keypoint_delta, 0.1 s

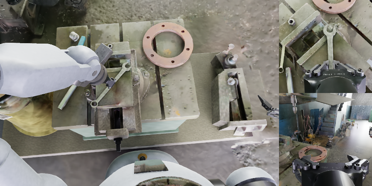R 464 686 247, -43 26 86, 89 -3 45, 102. L -113 793 311, 16 97 20, 80 -1 -61, 15. Camera 965, 0 95 32, 100 0 0

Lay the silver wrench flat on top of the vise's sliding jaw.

L500500501514500489486500510
